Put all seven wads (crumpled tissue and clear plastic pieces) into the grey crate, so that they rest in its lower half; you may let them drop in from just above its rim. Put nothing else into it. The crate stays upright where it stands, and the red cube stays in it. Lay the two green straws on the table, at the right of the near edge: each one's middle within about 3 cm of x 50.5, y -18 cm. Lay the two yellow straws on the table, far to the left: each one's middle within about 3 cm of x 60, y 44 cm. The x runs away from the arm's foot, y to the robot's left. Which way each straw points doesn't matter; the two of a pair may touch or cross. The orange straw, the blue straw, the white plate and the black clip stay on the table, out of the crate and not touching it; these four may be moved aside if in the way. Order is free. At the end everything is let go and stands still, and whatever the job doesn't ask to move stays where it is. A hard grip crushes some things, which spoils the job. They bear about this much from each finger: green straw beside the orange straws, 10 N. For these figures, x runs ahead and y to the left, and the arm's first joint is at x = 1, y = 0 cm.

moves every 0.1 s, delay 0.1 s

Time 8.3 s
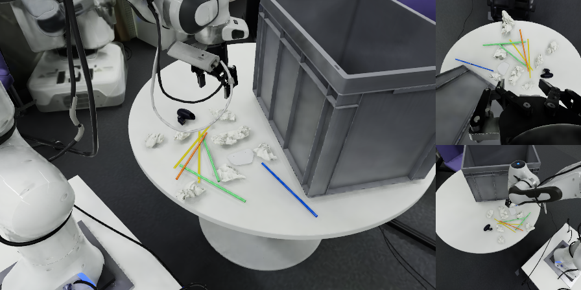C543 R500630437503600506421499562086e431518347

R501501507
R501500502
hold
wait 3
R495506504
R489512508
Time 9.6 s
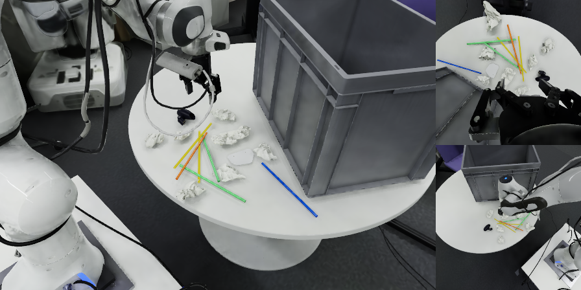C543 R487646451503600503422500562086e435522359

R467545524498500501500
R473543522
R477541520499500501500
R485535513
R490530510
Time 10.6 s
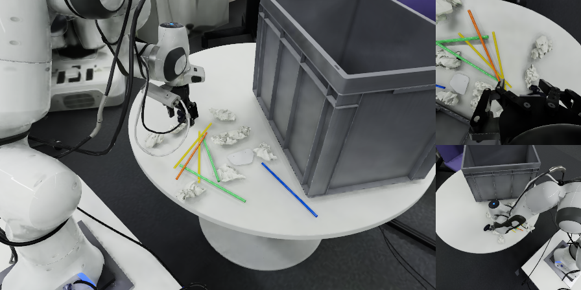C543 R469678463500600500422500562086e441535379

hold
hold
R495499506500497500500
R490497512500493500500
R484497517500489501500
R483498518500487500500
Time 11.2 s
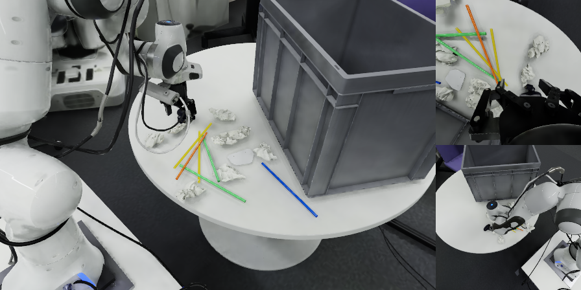C543 R466677466500600500417500556086e440536380

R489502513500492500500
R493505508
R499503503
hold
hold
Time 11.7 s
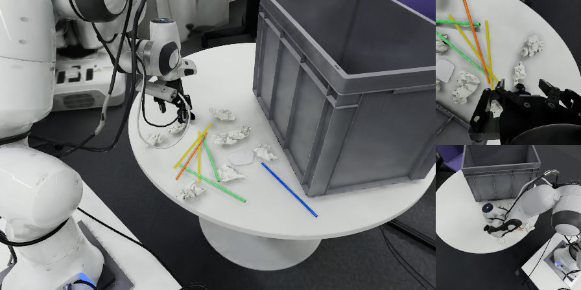C543 R462678471500600500412500548086e440538383

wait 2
R499507500
R498515501
R498527503
R499532504
R501529503
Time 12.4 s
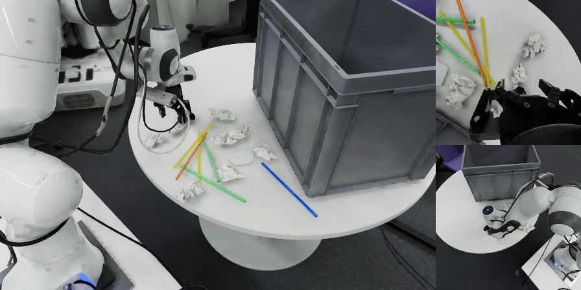C543 R461683471500600500412500548086e441541386

R501522502
R501514502500500500460
R501510502500500500460
R501505502500500500460
R501502501501500500460
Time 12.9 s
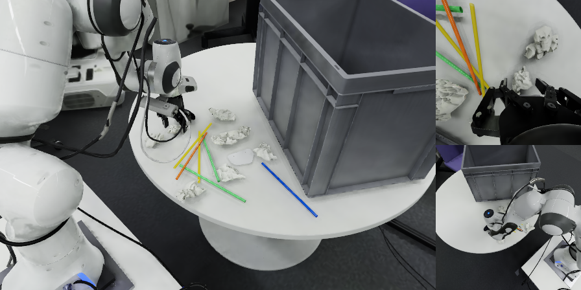C543 R461694472500600499412500548069e442547391

R501500501501500500460
R501500500500500500460
R500493500500499500460
R500486500500499500465
R500472499500500500465
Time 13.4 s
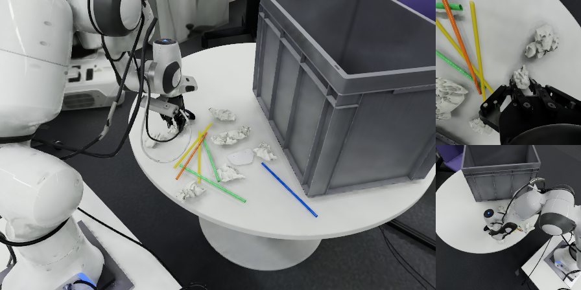C543 R461694472500600500412500547034e442547391

R499463498500500500465
R499464498
R499472498
R499489499
hold
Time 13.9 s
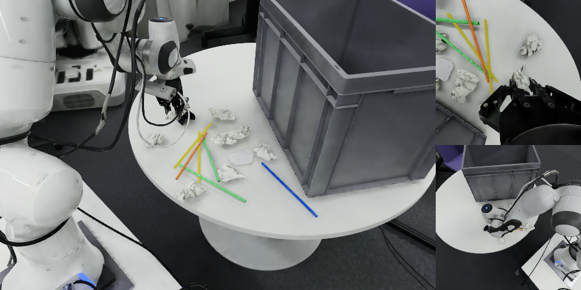C543 R461677472501600500412500547034e439538383

R499502499
hold
hold
hold
hold
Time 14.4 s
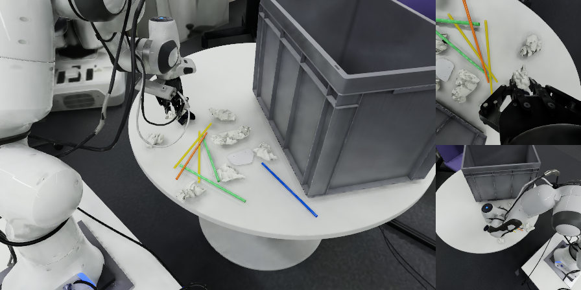C543 R461677472500600500412500547034e439537382

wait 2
R502490500
R504479501
R513460500500501499490
R520450499
R529443499502502498490
R533443499503503497490
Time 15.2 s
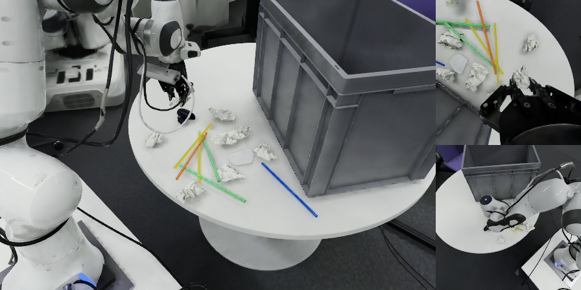C543 R468660473502600502413501548034e438532376

R535444499504503495490
R535444500504504495490
R538445501505504494490
R540446499505504494490
R541448500505505494490
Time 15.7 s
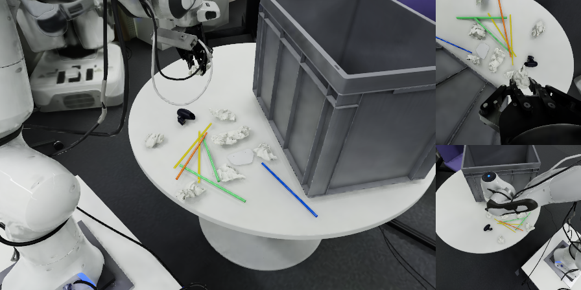C543 R488630473511599511416503555034e436524364

R541449500505505495490
R543450501506505494490
R544451501507505494490
R546452501507505494490
R547453502507504495490
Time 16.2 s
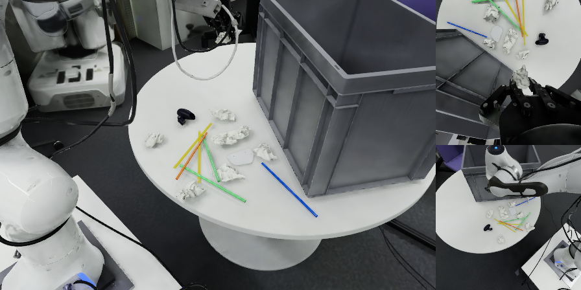C543 R511603474523595522423505563034e436522359

R550456503506504495490
R551459504506504495490
R554462505506504496490
R555464505506504496490
R560471505505503497490
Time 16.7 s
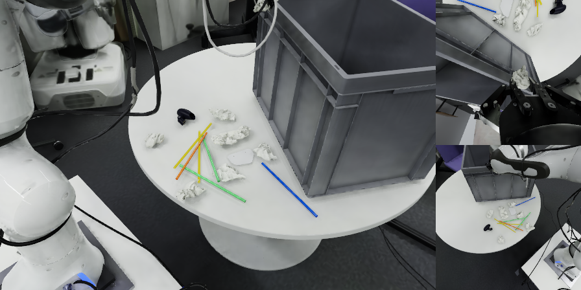C543 R539580475535588532428503570034e443526361

R561477507505503497490
R562492507504502498490
R560502507503501498490
R546514507
R534518506
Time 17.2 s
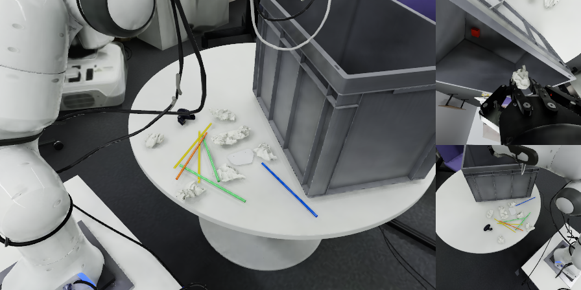C543 R571575477540584537431501573034e458539371

R517514505500500501522
R511509503500500500522
R504503500499500500522
R500500500500500500516
R499498500500500500506
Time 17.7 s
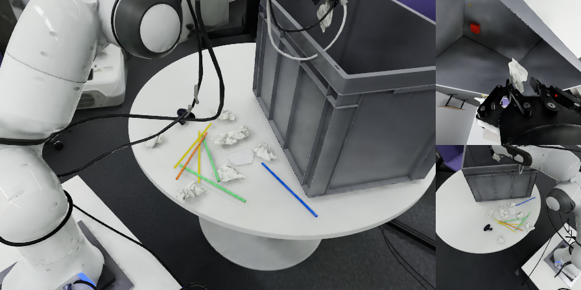C543 R579582478540584537431501573053e466548375

hold
hold
hold
R489495498500500500531
R480492495500500500531
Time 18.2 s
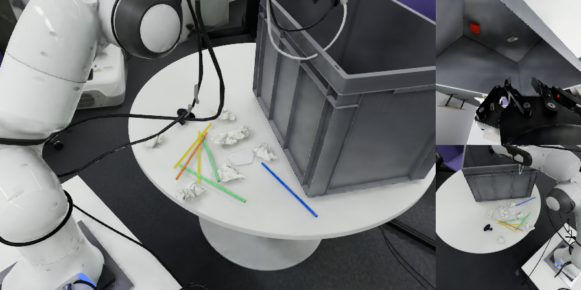C543 R579581478540584537431501573057e464546374

R461488489499501501528
R450489485498501501518
R440499482497502503510
R437508480497503505500
R441524480496504507500
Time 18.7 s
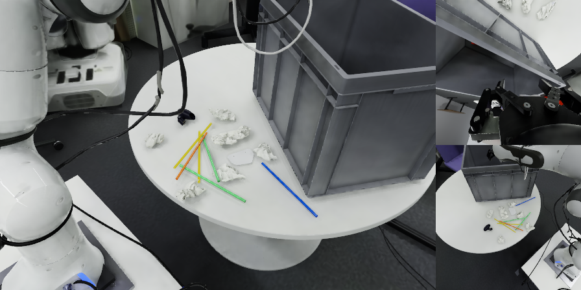C543 R554577473537587534432500574086e449530365

R445532481496504507500
R454545484495504507500
R460551486495505507500
R468557488494505508500
R472558490494505509500
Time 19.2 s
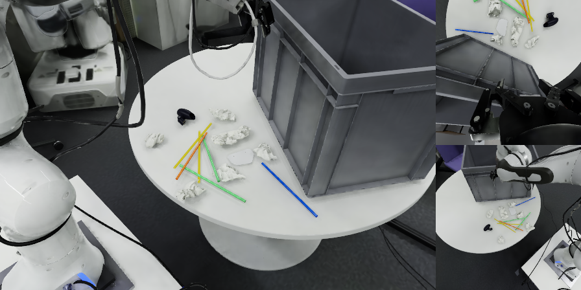C543 R527599464525594523438497579086e439522357

R478560493494505509500
R482563495494505508500
R486565496494505507500
R488565497494505507500
R491564498495504507500
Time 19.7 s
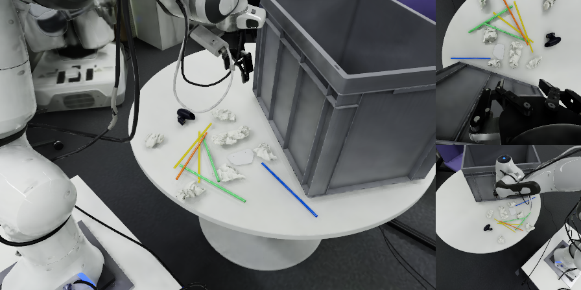C543 R516633459511599509446498584086e443527364

R493565500495504507500
R496563500496504505500
R498560501496503504500
R500549502498502502500
R501540503
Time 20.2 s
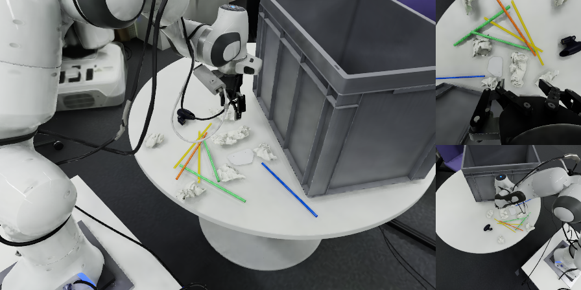C543 R512667458501600500452501588086e451538377

R502525502
R501517501
R501506502
R501502502
R501500502
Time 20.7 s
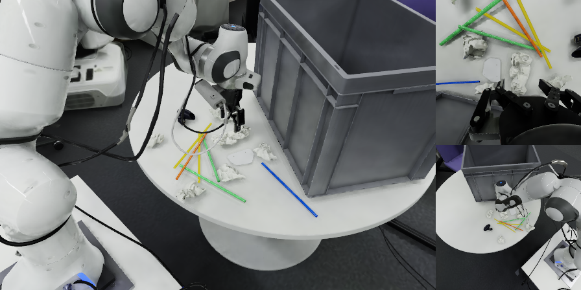C543 R512678458501600500452500588086e454544381

hold
hold
hold
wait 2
R500508500
R499515501
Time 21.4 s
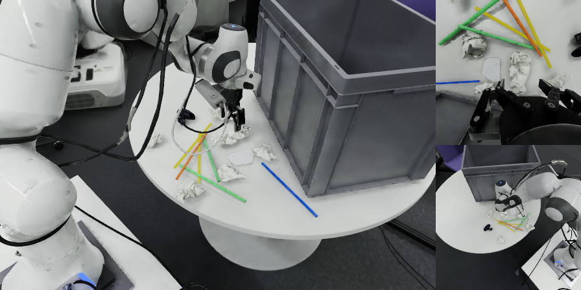C543 R512678458500600500452500588086e454545382

R500526502
R500530503
R500527502
R500522502
R500513501500500500460
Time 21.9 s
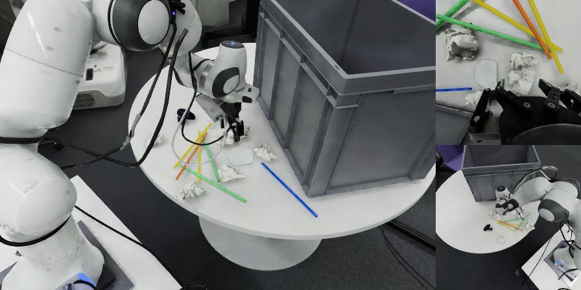C543 R512691459500600500452501588086e457551386

R501509501500500500460
R501503501500500500460
R500500501500500500460
R500499500500500500460
R500500500500500500460
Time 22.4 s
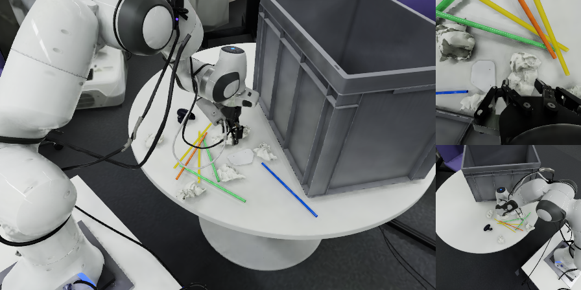C543 R512695459500600499452501588064e458554387

R500493500500500500460
R500486500500500500460
R499471499500500500460
R498461498
R498463497
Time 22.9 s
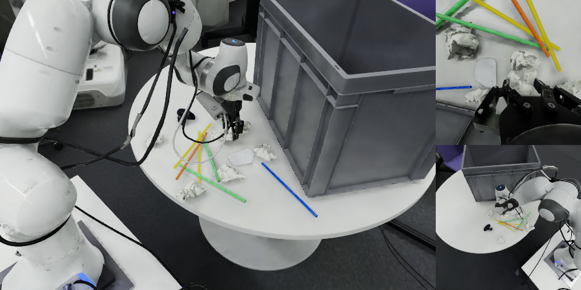C543 R512687460500600500452500588062e457550385

R499472497
R500489498
R500498498
hold
hold
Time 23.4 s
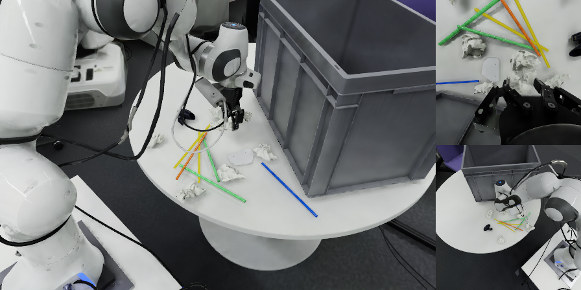C543 R512677459500600500453500588062e454544381

hold
R497490499
R493480498
R489461496500499500490
R488449494501499499490
R491439494502498497490
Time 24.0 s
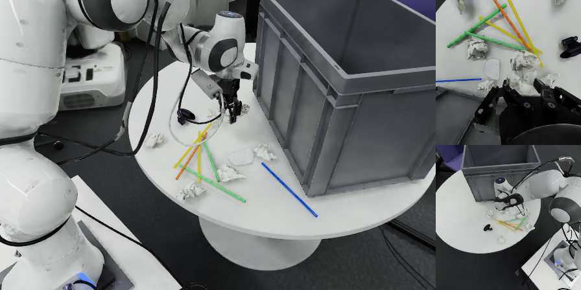C543 R509666459501600501452500588062e450538377

R493436494502497496490
R499436495503496495490
R505436495503496494490
R511438494504495494490
R514438496504495494490
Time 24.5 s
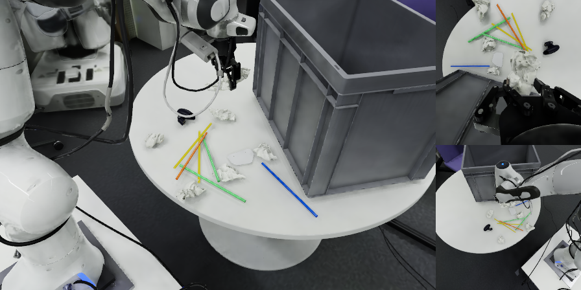C543 R509635458509599507447499585062e440525363

R521439497504495493490
R525440498503494492490
R530443499503494492490
R533445499504495492490
R538448500504495492490
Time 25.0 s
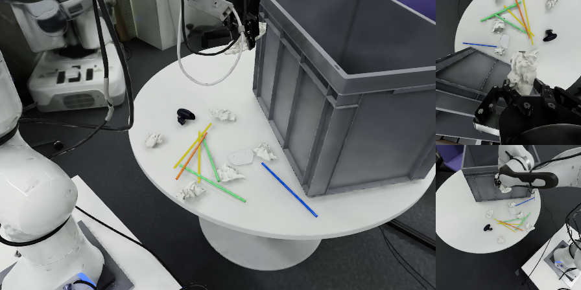C543 R522599457523596517437501578062e435520353

R540450500503494492490
R545455501503495492490
R550459503503495493490
R555467504503495493490
R559470505503496493490
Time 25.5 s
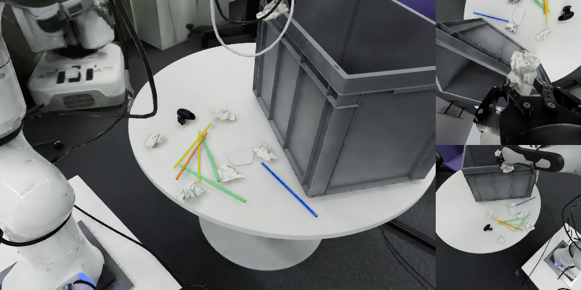C543 R547574457536590526431507572062e441522354

R562482506502496494490
R564491507502496495490
R561507507501497496490
R556516507501498497490
R541521507
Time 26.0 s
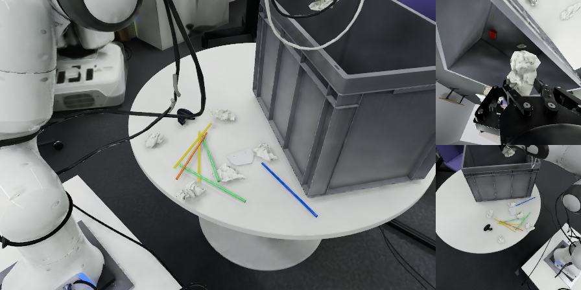C543 R579570459543585531427512568062e457534365

R532521505
R517515503501499500524
R511511502501499500524
R504504501500500500524
R502501501500500500518
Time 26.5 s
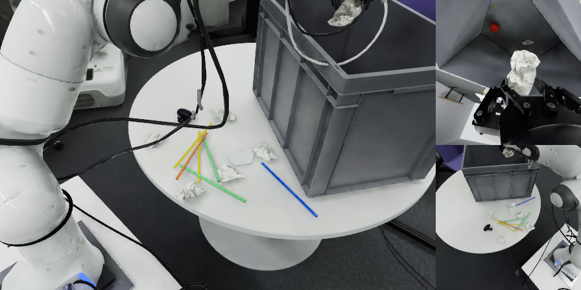C543 R591579460544584532427512567068e467545370

R500498500500500500509
hold
hold
R490497497
R480495495
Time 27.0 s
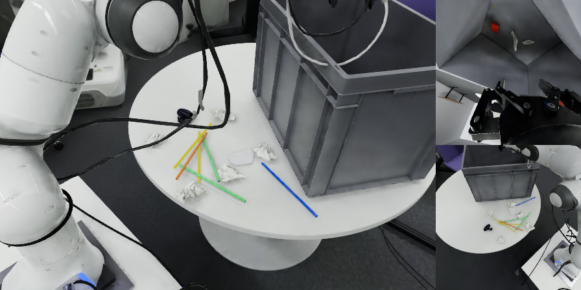C543 R591579461544584532427512567086e466544370

R461493491
R450494487499500500500
R439501484497499502500
R436506483496498503500
R437516483495497503500
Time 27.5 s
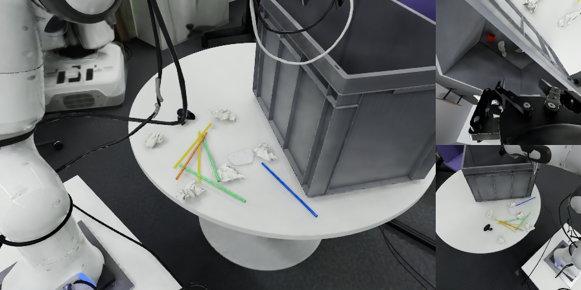C543 R567577456541586531426512566086e450528360

R439521484495497503500
R442529485495496504460
R444532486494496504460
R447537485494496505460
R449538487493495505460
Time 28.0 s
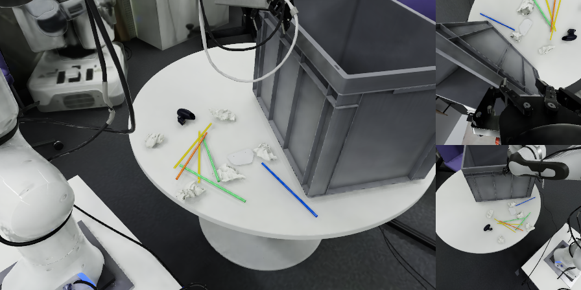C543 R536591448532592523420513559069e434518347

R452542487493494506460
R454545488493495506468
R456548489494495506478
R458549490495495506488
R461551490495494506500
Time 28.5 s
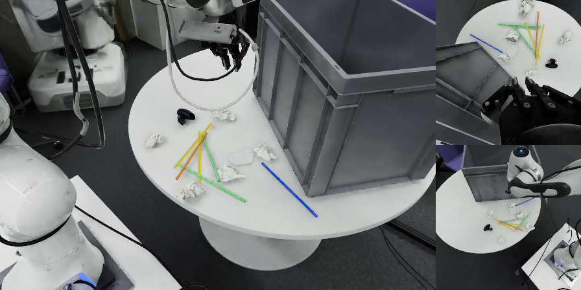C543 R510615442519597513413510549023e429517344

R462552490495494506500
R465554492495495506500
R467556494496495506500
R471557494496496505500
R472559494497496505500
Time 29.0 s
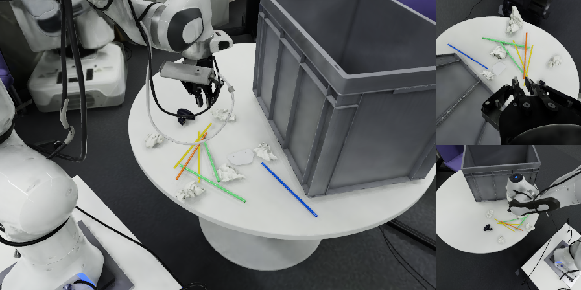C543 R491643437506600504408504539022e431518349

R475557495497497504500
R478555497498497504500
R485545498
R490538500
R496525500
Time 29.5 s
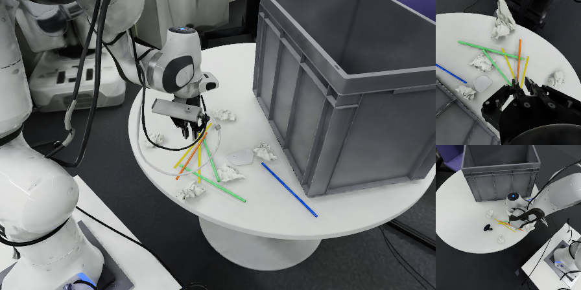C543 R479671434500600499406500534022e438524362

R498518500
R500507501
R501502501
hold
hold
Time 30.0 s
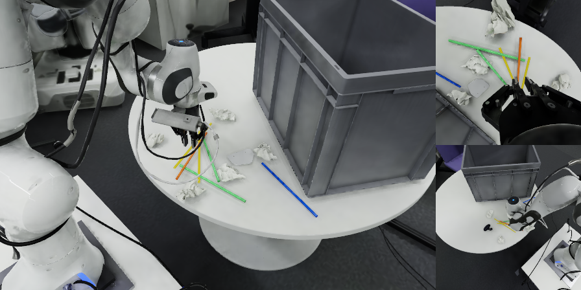C543 R478678434500600500406500534022e440527367

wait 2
R500511499
R500522499
R500530501
R501529502
R501518502
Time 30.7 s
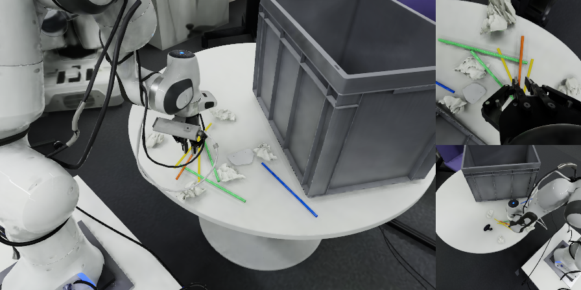C543 R478687434500600500406500534022e443531372

R501512502
R501505501500500500483
R501503501500500500483
R501501501500500500486
hold
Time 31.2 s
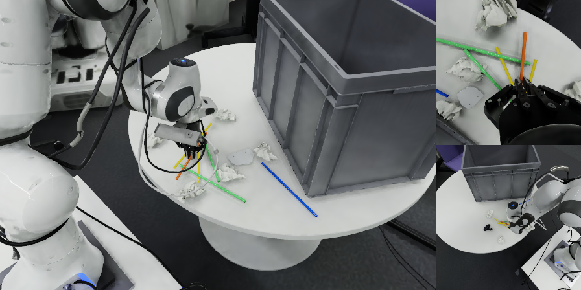C543 R478691434500600499406500534008e445534375

R500495500
R500489501
R500474500
R499465499
R498466498
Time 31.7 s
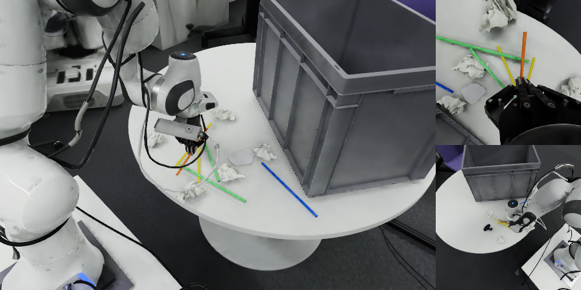C543 R479687435500600500406500534006e444532373

R498475498
R499490499
R499498499
hold
hold
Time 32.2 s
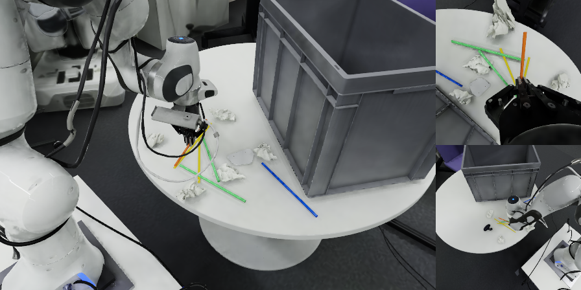C543 R478676434500600499406500534006e439526366

hold
R492499509
R485499517
R476507527
R473516529
R482528522
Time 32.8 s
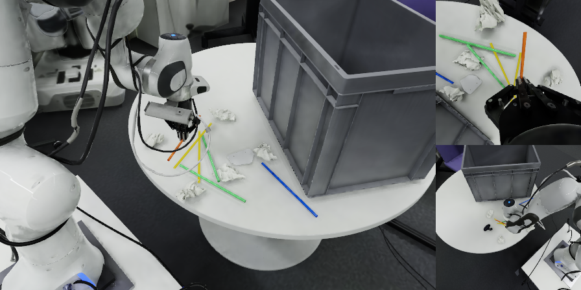C543 R471677442499600500406500534006e439528369

R491533513
R500531504
R501525502
R501515501
R501510501
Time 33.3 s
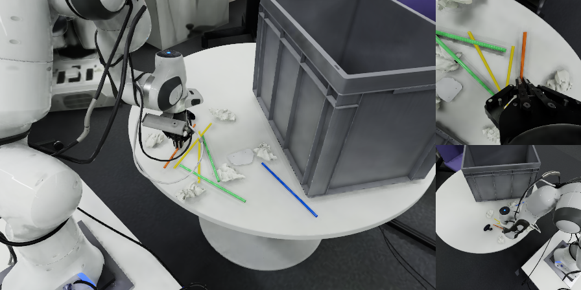C543 R467692446499600499406499534006e441537380

R500504501500500499507
R500501501500500499507
R501500500500500499505
hold
hold
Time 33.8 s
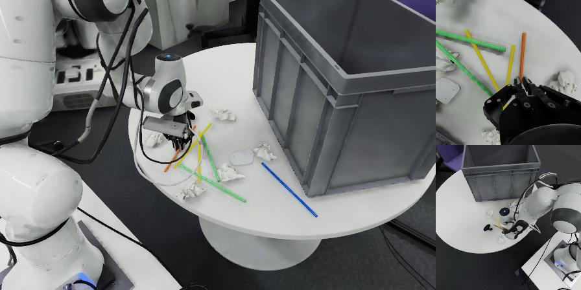C543 R467694447500600500406500534013e442538382

hold
R500492500
R500483500
R500467499500503500510
R500459498500505501510
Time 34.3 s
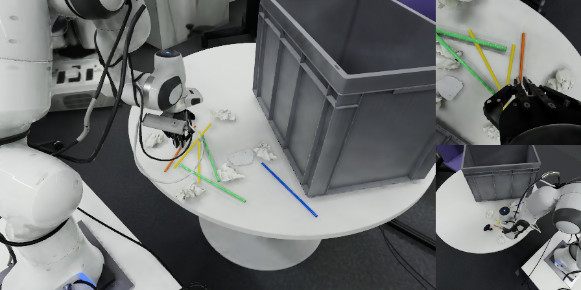C543 R467689447501600500406501535014e441536379

R506457498500507501508
R513461498499508501500
R520484498499506500500
R523505500500505500500
R514517500
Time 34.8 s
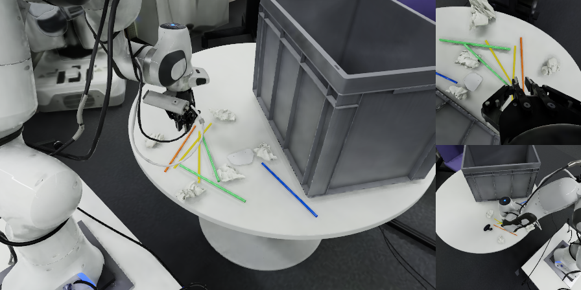C543 R473672447500600500411501545023e437527369

R506514502
R499503502
hold
hold
hold
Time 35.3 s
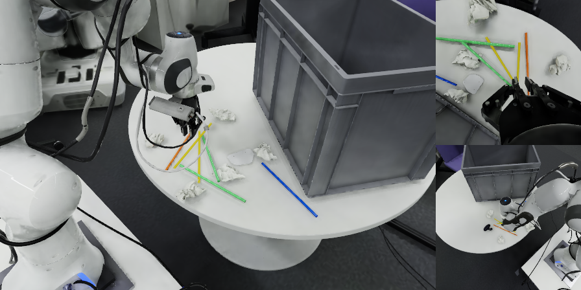C543 R477678446501600500412500547023e440531373

hold
R499508499
R499516497
R499526498
R499529498
R500525500
R501520501
